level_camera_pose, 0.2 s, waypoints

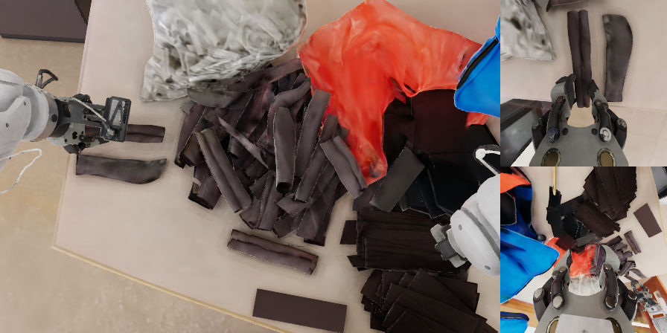R 289 869 124, 15 99 9, -84 17 -52, 48. L -256 1083 336, 44 89 15, -14 23 -96, 23. Camera 1123, 0 97 24, 100 0 0
R572717281515599509416517448048 L436771334544589515486523404023

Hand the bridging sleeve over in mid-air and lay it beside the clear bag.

L436776333543589515486522404000
